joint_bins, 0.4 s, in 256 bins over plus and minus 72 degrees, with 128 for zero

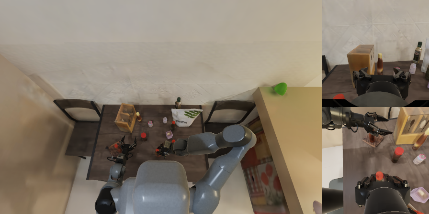R joints 62 58 -120 131 96 -10 5, 307 12 200, 11 53 -84, 98 -21 0, 25. L joints 98 -74 -35 -129 -12 18 1, 414 229 204, 95 -11 -29, -12 -99 -1, 89. Camera 34 -47 1394, 48 3 -88, 2 -100 -2

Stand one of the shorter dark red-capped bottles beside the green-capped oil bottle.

128 128 129 127 132 127 129 0 128 128 128 128 128 128 128 255
